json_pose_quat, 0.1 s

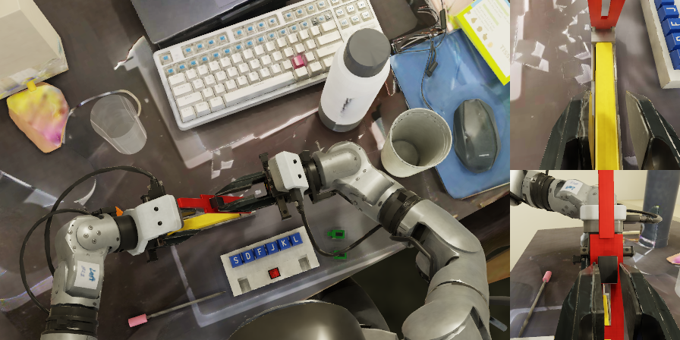R 249 24 127, 1 100 6, 100 -1 -1, 14. L 247 81 42, -2 -80 -61, -100 2 2, 25. Camera 108 26 984, 19 -6 -98, -30 -95 0
{"right": {"position": [0.249, 0.024, 0.127], "rotation": [0.514, -0.491, -0.479, -0.515], "gripper": 0.014}, "left": {"position": [0.247, 0.081, 0.042], "rotation": [0.322, 0.630, -0.637, 0.306], "gripper": 0.025}}

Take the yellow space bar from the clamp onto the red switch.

{"right": {"position": [0.248, 0.025, 0.124], "rotation": [0.512, -0.495, -0.483, -0.510], "gripper": 0.000}, "left": {"position": [0.247, 0.076, 0.033], "rotation": [0.320, 0.632, -0.637, 0.304], "gripper": 0.024}}
